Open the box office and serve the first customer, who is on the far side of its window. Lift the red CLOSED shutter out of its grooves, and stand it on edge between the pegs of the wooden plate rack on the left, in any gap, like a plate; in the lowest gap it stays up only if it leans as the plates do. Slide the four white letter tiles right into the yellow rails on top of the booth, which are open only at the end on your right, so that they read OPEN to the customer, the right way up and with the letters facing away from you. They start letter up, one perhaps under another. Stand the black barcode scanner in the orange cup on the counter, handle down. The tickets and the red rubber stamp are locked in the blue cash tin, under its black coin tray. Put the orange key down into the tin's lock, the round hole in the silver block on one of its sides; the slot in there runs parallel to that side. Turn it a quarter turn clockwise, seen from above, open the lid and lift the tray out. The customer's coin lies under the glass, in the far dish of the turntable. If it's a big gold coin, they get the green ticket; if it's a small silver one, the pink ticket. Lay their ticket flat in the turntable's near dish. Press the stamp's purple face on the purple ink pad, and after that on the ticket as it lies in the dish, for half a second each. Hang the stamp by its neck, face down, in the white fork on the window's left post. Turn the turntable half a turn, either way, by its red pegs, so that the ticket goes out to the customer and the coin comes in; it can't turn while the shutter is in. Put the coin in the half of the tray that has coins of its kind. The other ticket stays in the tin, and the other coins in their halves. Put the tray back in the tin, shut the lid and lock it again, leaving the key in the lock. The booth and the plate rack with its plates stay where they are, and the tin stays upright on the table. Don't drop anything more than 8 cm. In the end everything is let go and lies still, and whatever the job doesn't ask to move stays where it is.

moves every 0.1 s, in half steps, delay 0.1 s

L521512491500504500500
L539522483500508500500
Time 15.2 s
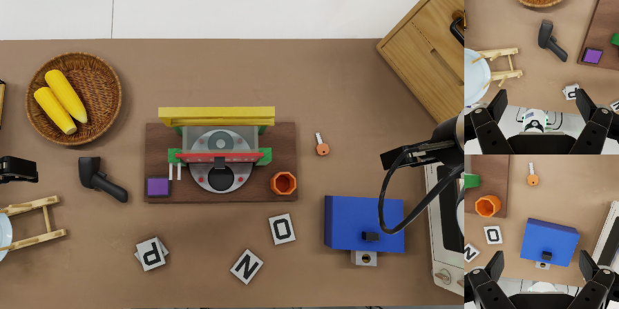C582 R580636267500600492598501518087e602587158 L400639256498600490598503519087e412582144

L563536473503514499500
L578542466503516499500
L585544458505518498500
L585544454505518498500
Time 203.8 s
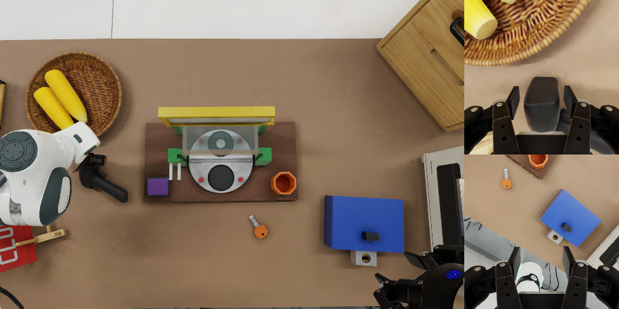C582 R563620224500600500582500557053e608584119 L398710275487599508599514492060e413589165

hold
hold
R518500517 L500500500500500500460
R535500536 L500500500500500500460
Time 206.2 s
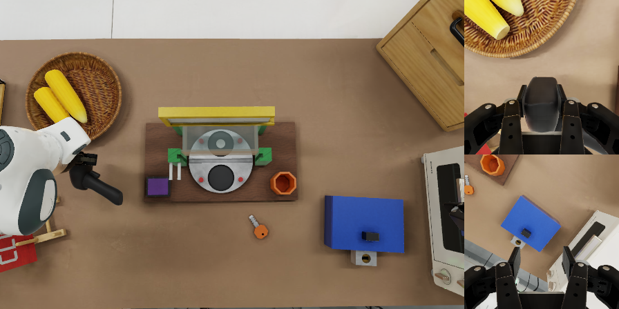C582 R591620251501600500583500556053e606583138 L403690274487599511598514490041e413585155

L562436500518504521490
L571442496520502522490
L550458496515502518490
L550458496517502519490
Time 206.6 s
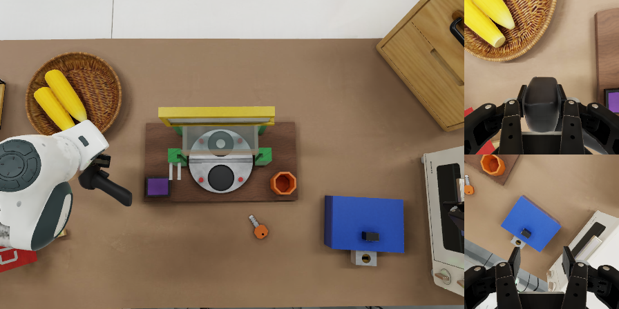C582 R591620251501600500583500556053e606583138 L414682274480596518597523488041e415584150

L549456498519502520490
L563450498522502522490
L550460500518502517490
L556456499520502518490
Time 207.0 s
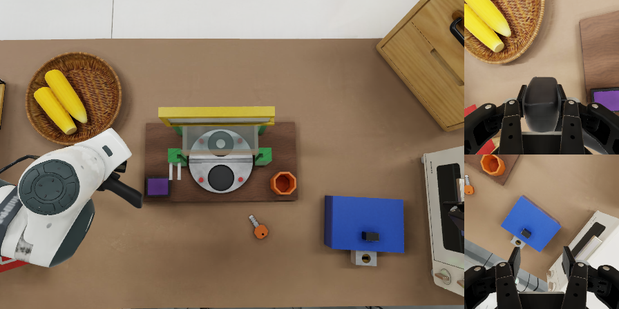C582 R591620251501600500583500557053e606583138 L423677273473593525594531487041e416583145

L556454499522502519490
L566446500525502521490
L550456500519502515490
L556454499520502518490
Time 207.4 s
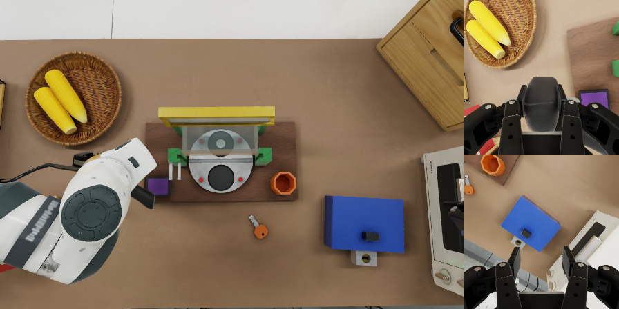C582 R591620251501600500583500557053e606583138 L433672272467589533592538488041e417582142

L556452502522502519490
L567446503525504521490
L554456505521502516490
L561454506521502516490
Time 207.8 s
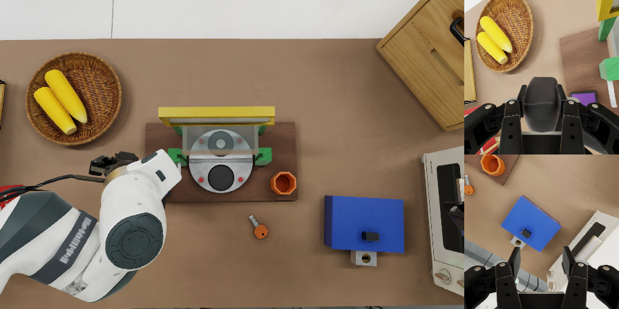C582 R591620251501600500583500557053e606583138 L441668271463584540589545488041e418582140

L565450511523502517490
L577444513525504521490
L562452516521502516490
L570454518521502516490
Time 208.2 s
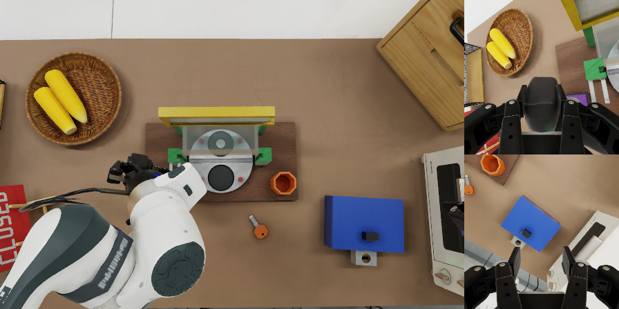C582 R591620251501600500583500557053e606583138 L451662268457577548584553490041e420582138

L575456521524504515490
L588456523526504519490
L573468525522504514490
L580470524522504514490
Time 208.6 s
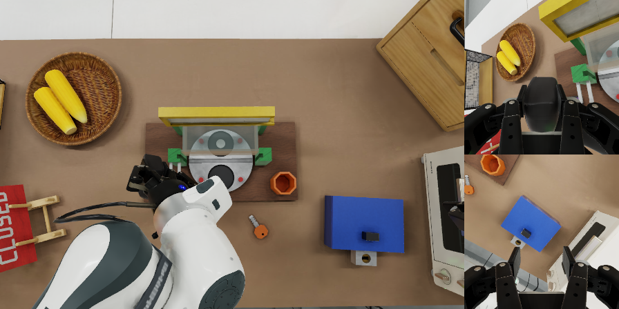C582 R591620251501600500583500557053e606583138 L459658267453570554580560492041e421582138

L586470527524504515490
L597468527527504517490
L582474525523504513490
L589478524523504513490
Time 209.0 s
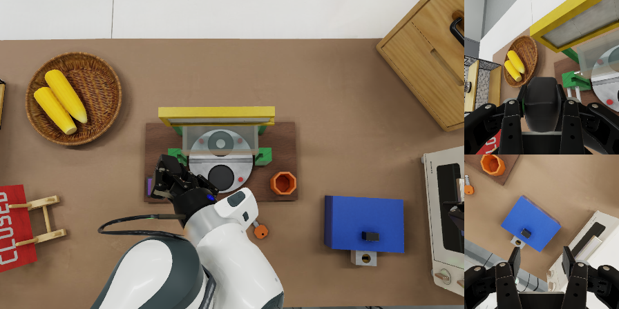C582 R591620251501600500583500557053e606583138 L471654266449560562574567496041e425583141

L591478525522504514490
L603474525525504516490
L587480525521504512490
L593484526522504510490
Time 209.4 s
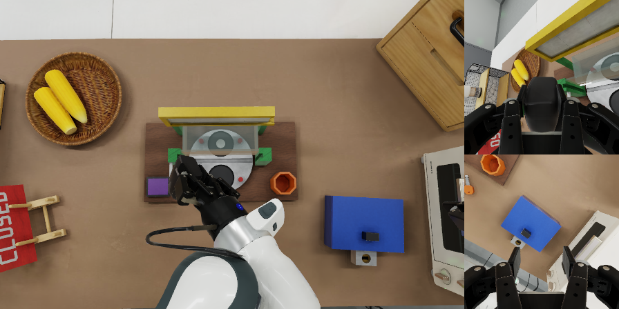C582 R591620251501600500583500557053e606583138 L482652265446551567568573499041e430585146

L597486527523506513490
L609484526526506515490
L592490524522504510490
L598494522522504510490
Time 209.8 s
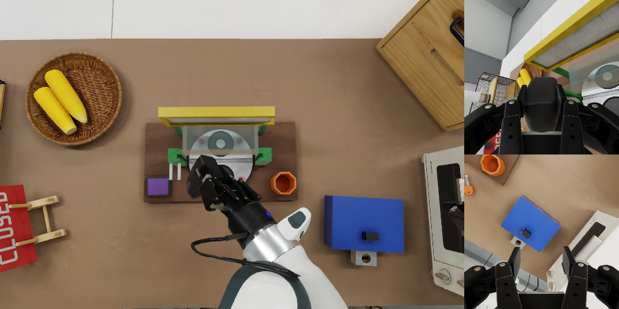C582 R591620251501600500583500556053e606583138 L493650264445541573562578503041e435588151

L599496523522504510490
L611494523524506514490
L593496522520506509490
L597500519520506509490
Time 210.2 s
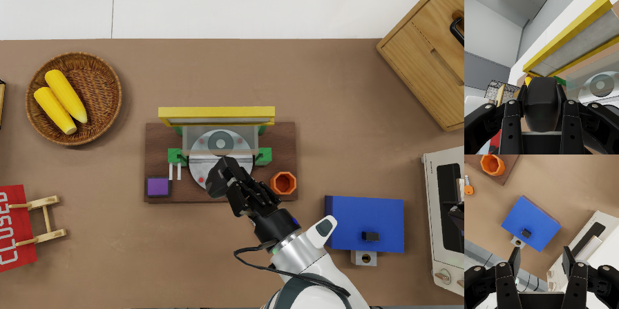C582 R591620251501600500583500556053e606583138 L504650264444531577556582507041e443592156

L600498521522504510490
L610496520525506512490
L592498519521504507490
L595504518521504507490
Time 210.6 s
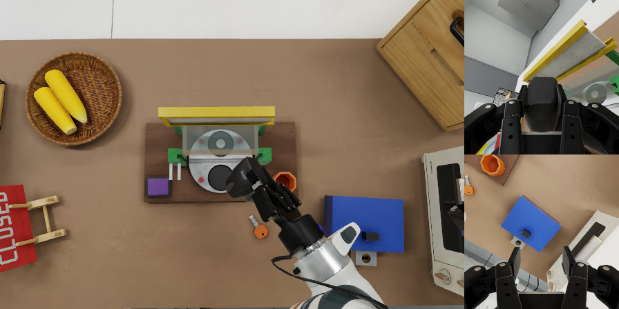C582 R591620251501600500583500556053e606583138 L514650263445522580551585512041e449597159

L598502520523504508490
L610498520525506512490
L591500518520504509490
L589508517519504511490
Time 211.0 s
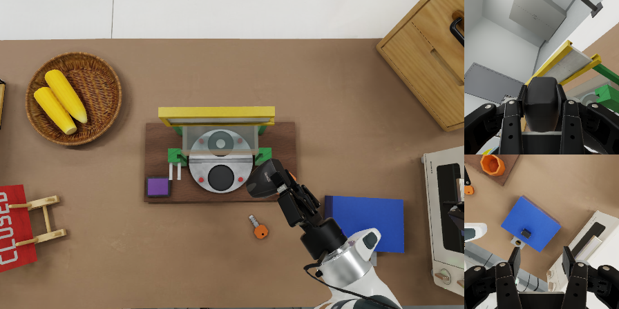C582 R591620251501600500583500556053e606583138 L525650263446512583547586517041e458604162

L583510519517504510490
L581508520517504510490
L575508517517502510490
L557516518514502508490
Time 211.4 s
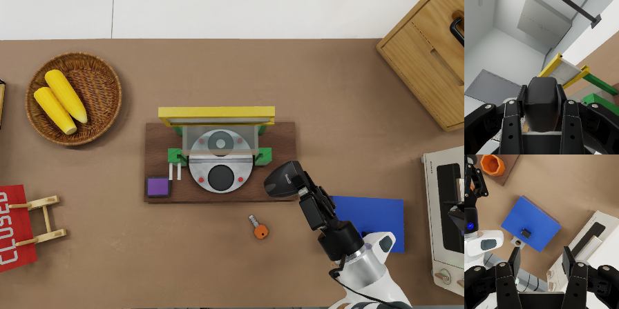C582 R591620251501600500583500556053e606583138 L535652262448504585543587522041e465611163

L540522518510500506490
L528524520508500502490
L521518521506500501490
L519514520507500499490
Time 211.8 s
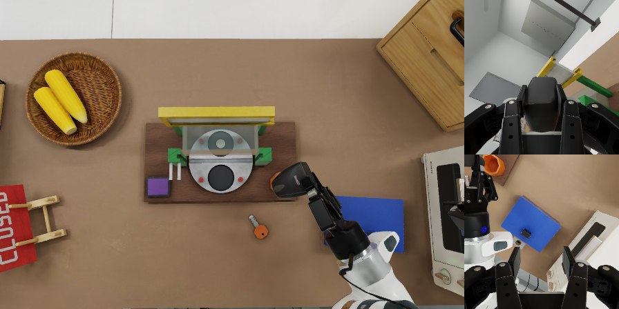C582 R591620251501600500583500556053e606583138 L539656262448501585541588524041e470617163

L517514519507500499490
L518514517507502499490
L519516515509502500490
L517510514509502500490
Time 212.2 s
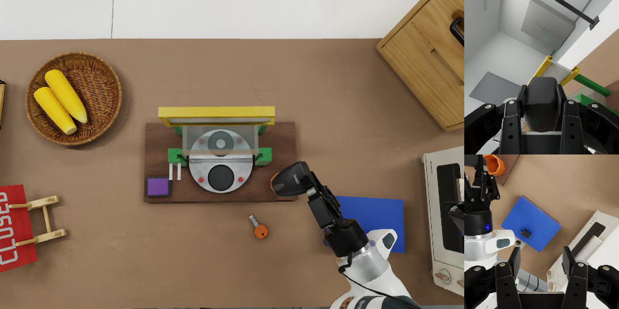C582 R591620251501600500583500556053e606583138 L539659262448501585540589523041e471619164

L517506514510502499490
L516500516508502498490
L516498516509502496490
L516498516509502496490
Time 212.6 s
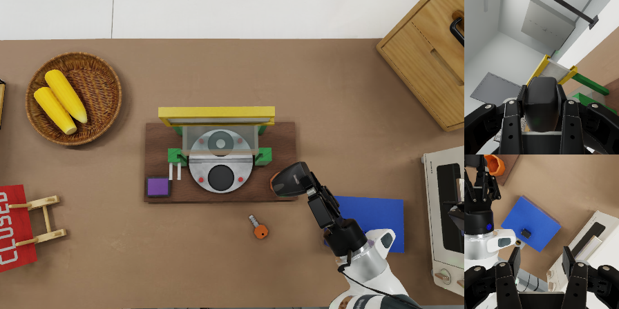C582 R591620251501600500583500556053e606583138 L539659262448501585539589523041e471619164

L515498515508502498490
L514502512506502497490
L509504509
L506504506
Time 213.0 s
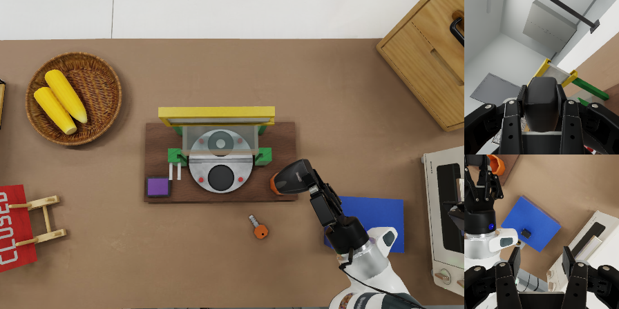C582 R591620251501600500583500556053e606583138 L541659264449499586540588526041e472621164

hold
hold
L499496497
L499496497
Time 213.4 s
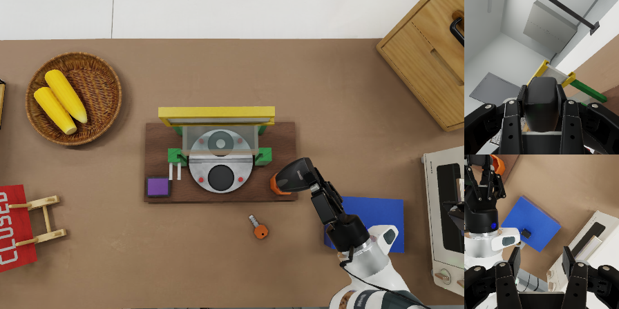C582 R591620251501600500583500556053e606583138 L542659265449498586541587527041e472622165

hold
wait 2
L498502495497494501490
L501504494495490497490
L501506494495490497490
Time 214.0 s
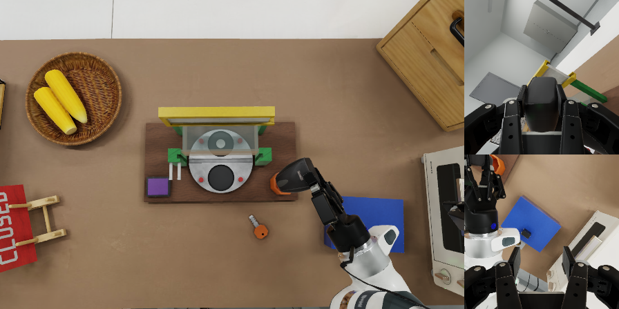C582 R591620251501600500583500556053e606583138 L541659264448498585541587528041e473622165

L503510495492492498490
L499532497491494500490
L498550499491494500490
L497566498493496501490
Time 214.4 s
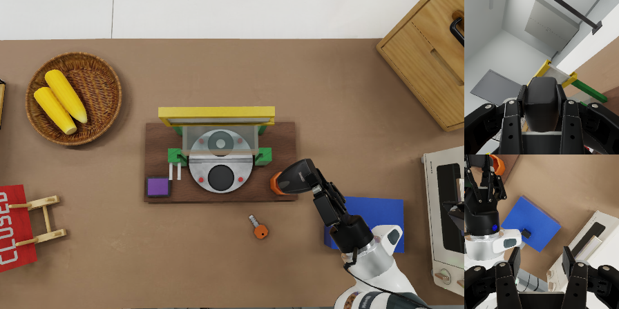C582 R591620251501600500583500556053e606583138 L542659264447498585542586528041e474624165

L497574498494496499490
L495560497495496497490
L495552497495496497490
L495544497496496495490
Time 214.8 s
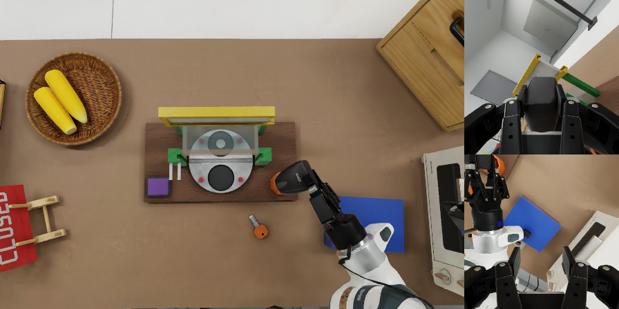C582 R591620251501600500583500556053e606583138 L542667264446499584540587527041e475627166

L495540497497496496490
L495534497497496496490
L495532497497496496490
L497528498497496496490
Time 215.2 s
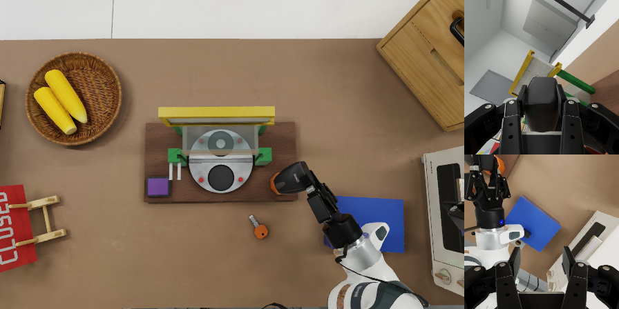C582 R591620251501600500583500556053e606583138 L542672264447499584541587527041e476629166

L497528498497496496490
L497530498497496498490
L494530499497496498490
L494526499497496496490
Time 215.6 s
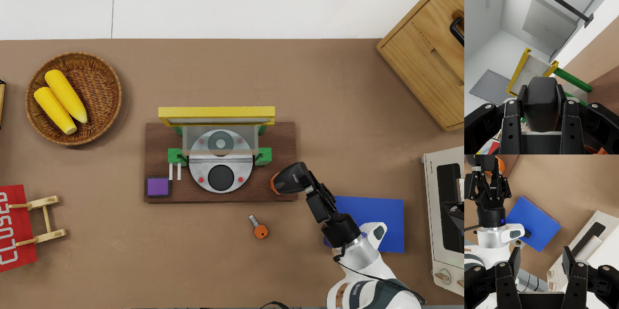C582 R591620251501600500583500556053e606583138 L542674264446499584540588527041e476630166

L496520500497496496490
L497514498497496496490
L497512498497496496490
L497510498497496496490
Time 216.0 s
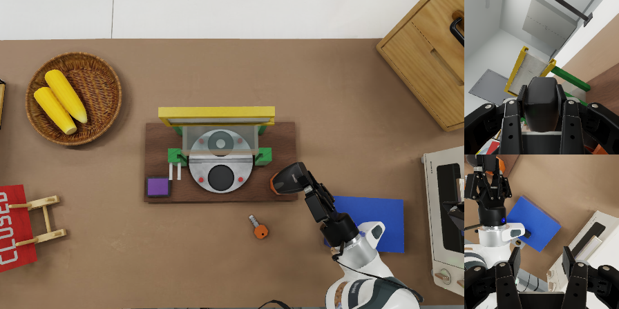C582 R591620251501600500583500556053e606583138 L542676264446499584541587527041e476631167

L497512498497496496490
L497510498
L498508499
L498504499
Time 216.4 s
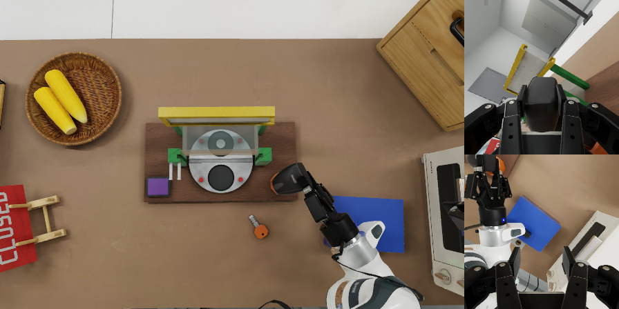C582 R591620251501600500583500556053e606583138 L541676264445500584541587527041e477631166

L500504500
L500504500
L500504500
L500504500
L500504500497500501534
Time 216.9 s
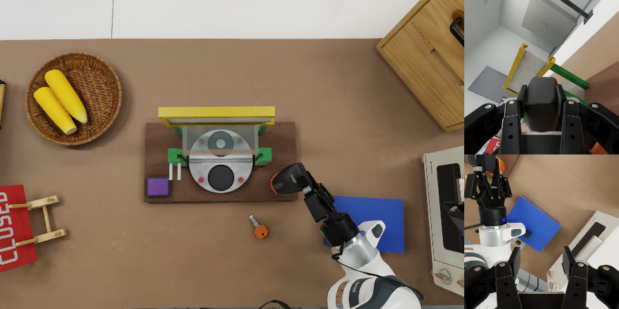C582 R591620251501600500583500556053e606583138 L541676264445501583542587527041e477632166

L500504500497500501534
L500504500497500501534
L500504500499500502526
L502500501500500500514
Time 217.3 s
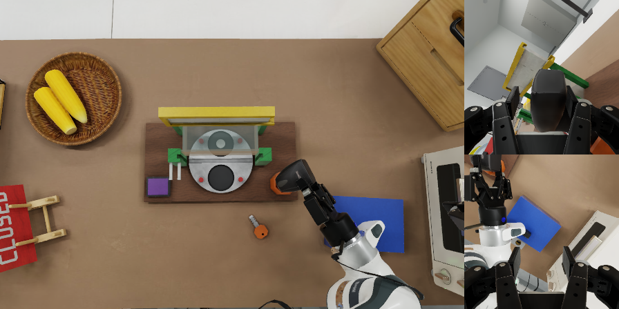C582 R591620251501600500583500556053e606583138 L541677264445501583541587527067e477632166

hold
L502496501
L502496501
hold
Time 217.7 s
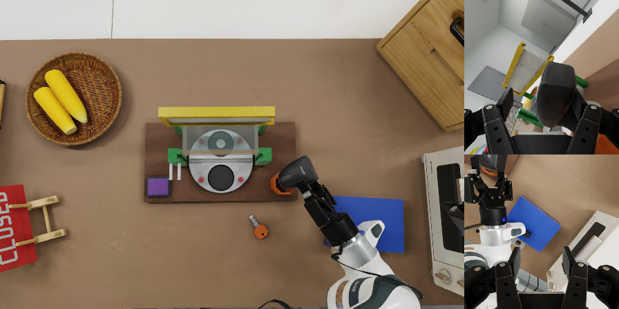C582 R591620251501600500583500556053e606583138 L541677264444501583542587527075e477632166

hold
hold
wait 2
L514500478
L528500458
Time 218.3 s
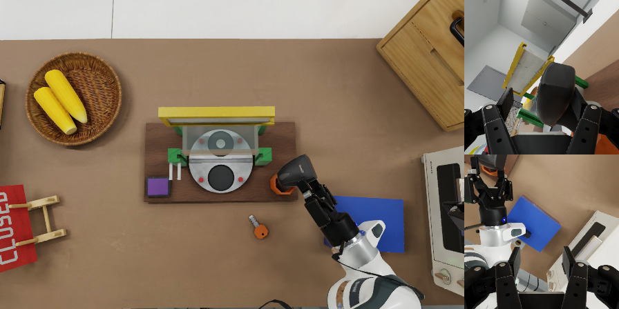C582 R591620251501600500583500556053e606583138 L541677263445501583542587527075e478632165

L538502432497498498500
L542506416495494493500
L533506429495494493500
L511514442489486483500
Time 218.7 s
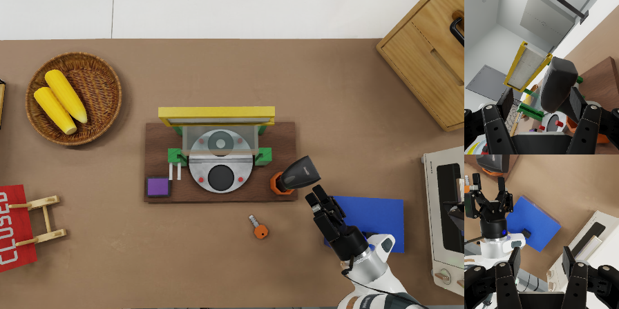C582 R591620251501600500583500556053e606583138 L547677254445503583543586526075e480634163

L494524453484480471500
L476530464480474462500
L468532471480472454500
L463534475479470452494
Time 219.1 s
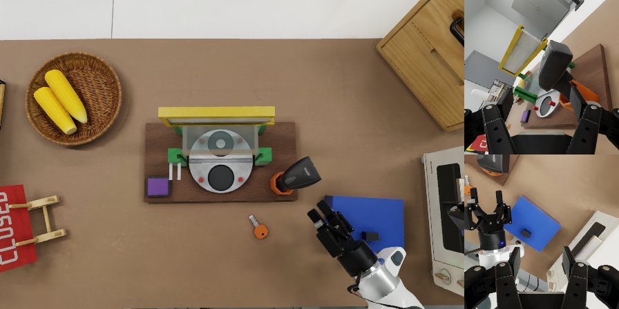C582 R591620251501600500583500556053e606583138 L548680246439516578552582523075e481635160

L460532478479470452494
L458526477479470452493
L457522474479470452500
L460520473482472451500
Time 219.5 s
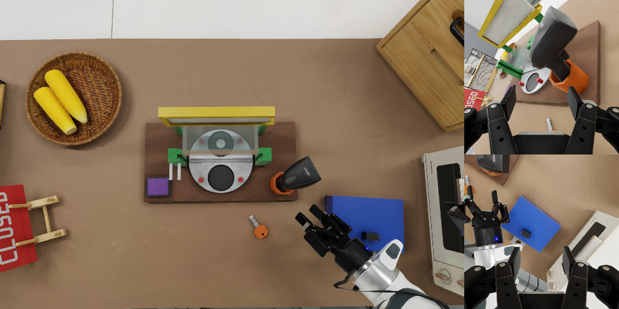C582 R591620251501600500583500556053e606583138 L543686243434539565566572523068e479632164

L462520474482474451500
L462522474483476452500
L458522472483476452500
L455520470485476453495
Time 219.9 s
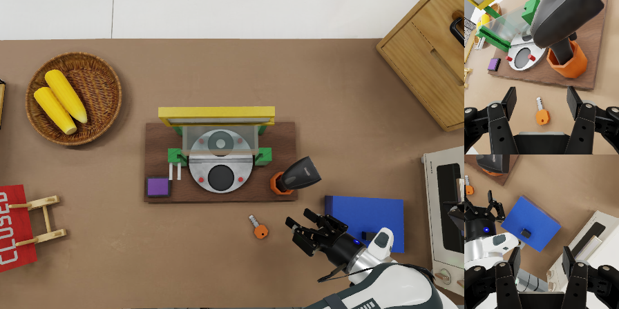C582 R591620251501600500583500556053e606583138 L539690239437561548577558527068e472626169

L454520468485476453495
L450520466487476454493
L447522464487474454500
L443522462487474454500
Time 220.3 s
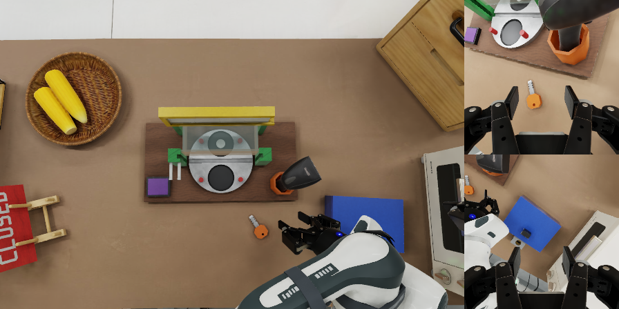C582 R591620251501600500583500556053e606583138 L535694236451582530586539532060e459615174

L442524461488472456500
L437524461488472456500
L436524458487472458500
L444518464493480471500
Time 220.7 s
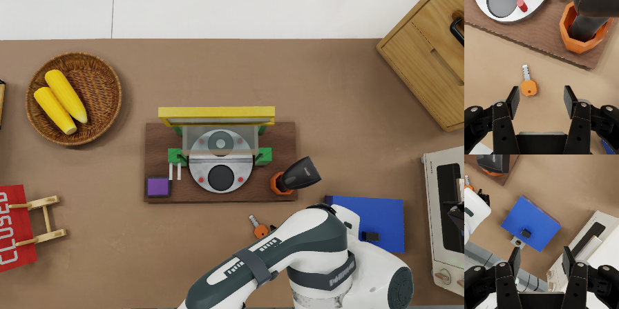C582 R591620251501600500583500556053e606583138 L531698232469594514588523541060e447606175

L446516465496480475495
L453518465497480476495
L456518464496480475500
L458514472498486483500
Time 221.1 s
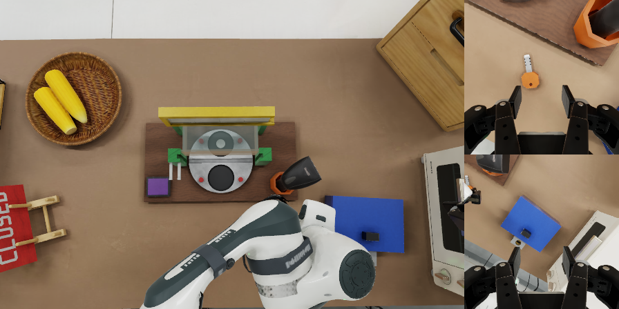C582 R591620251501600500583500556053e606583138 L528700229482598506587513547055e438600174

L458512477499486486500
L462510477499488486500
L463512475497488485500
L461512476497488485500
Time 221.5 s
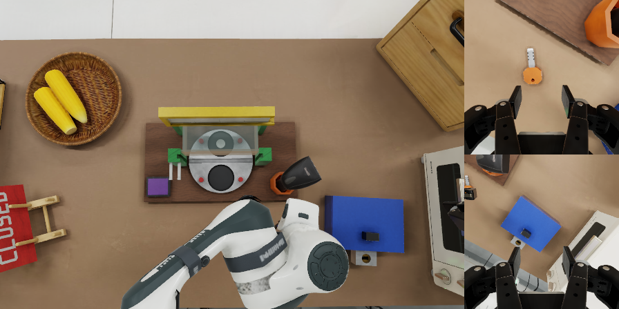C582 R591620251501600500583500556053e606583138 L526701228489599502585508552055e434597172

L459514479497490485500
L462510481500494491500
L468508484503496495500
L471506486
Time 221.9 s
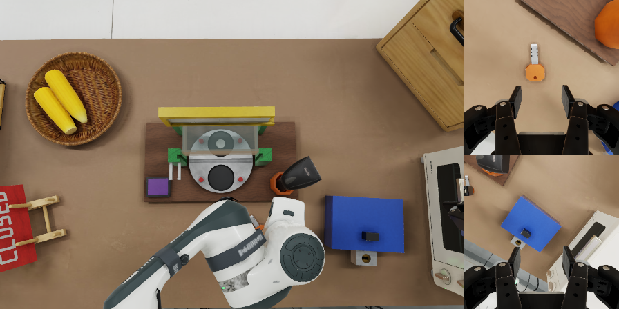C582 R591620251501600500583500556053e606583138 L524702227497600498583504556055e431594169

L476504486
L477504487
L476504489
L478504490
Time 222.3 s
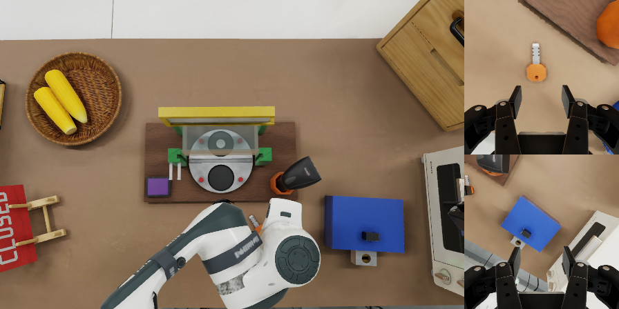C582 R591620251501600500583500556053e606583138 L523702226498600499582502557055e430593168

L480504491
L488504493
L496504495
hold
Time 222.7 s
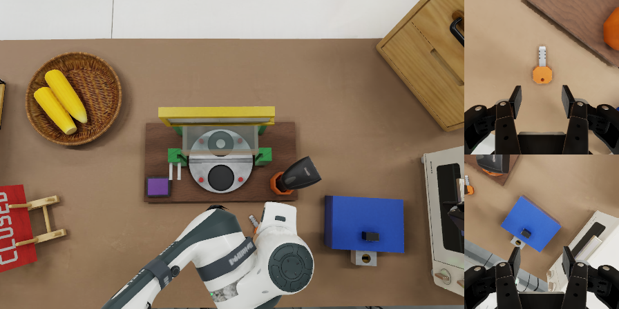C582 R591620251501600500583500556053e606583138 L520702225497600500582502557055e429591165

L504502500
L506502501
L506502501
L506502501
L506502501
L506502501
L506502501
L506502501
L506502501
L505500503
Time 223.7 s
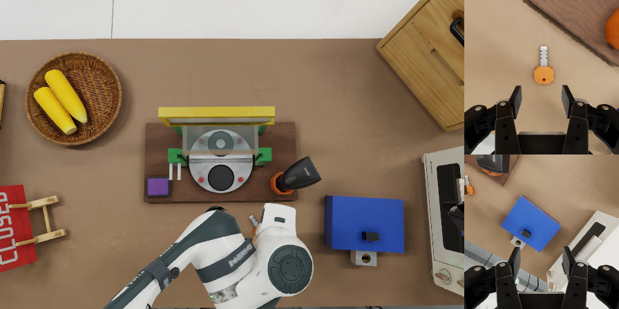C582 R591620251501600500583500556053e606583138 L520703225497600500582502557055e429591165

L503500502
L503498502
hold
hold
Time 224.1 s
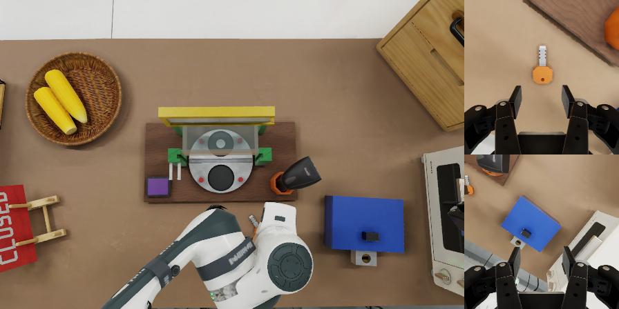C582 R591620251501600500583500556053e606583138 L521703225498600500582502557055e429592165

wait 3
L497522501
L497546501
L496562503
L494570506
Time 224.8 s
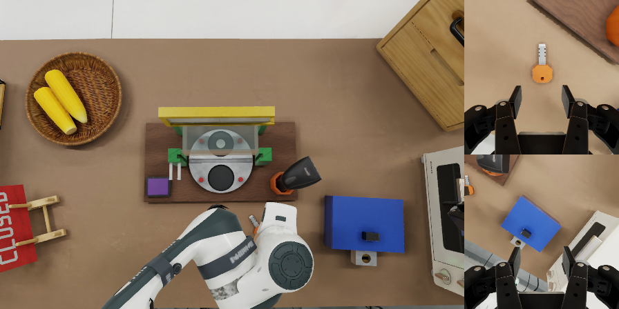C582 R591620251501600500583500556053e606583138 L521705224498600499583503556055e429592167

L493568508
L493558508506496501500
L494540506508496502500
L494530506508496502500
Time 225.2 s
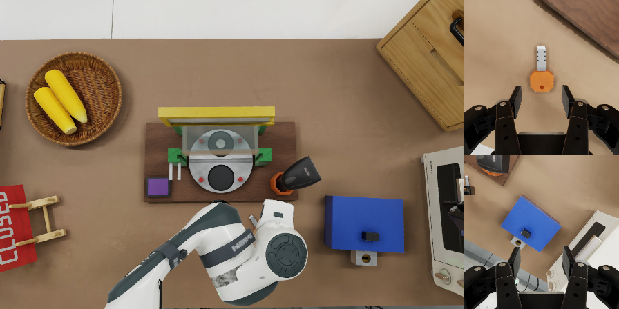C582 R591620251501600500583500556053e606583138 L522714225498600497583504556055e431596171

L493526505508498502500
L492524507508498502500
L490526506508498502500
L490528506508496502500
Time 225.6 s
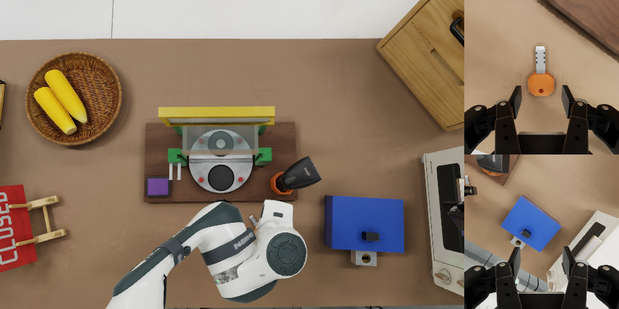C582 R591620251501600500583500556053e606583138 L522717225497600497583504556055e431597173

L492528507506496501500
L493522505506498501500
L493516505506498501500
L492512507508498502500
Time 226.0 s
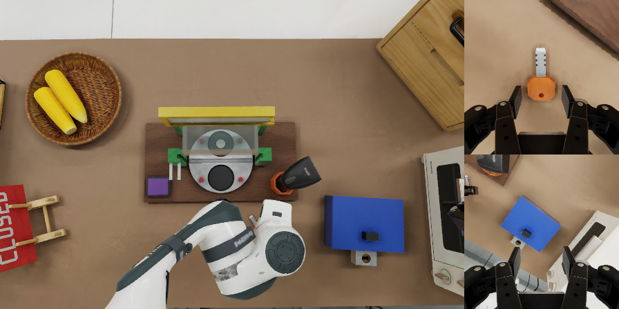C582 R591620251501600500583500556053e606583138 L522719225497600497583504556055e432597174

L492508507508498502500
L492508507508498502500
L492506507509498500500
L494506503506498501500
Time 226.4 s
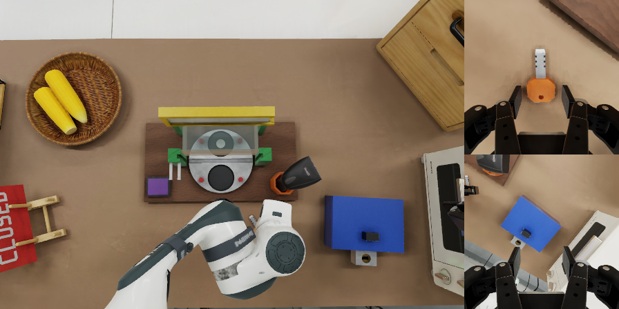C582 R591620251501600500583500556053e606583138 L521720225497600498583503556055e432598174

L493504501
L493500501
L495496502
L497494501
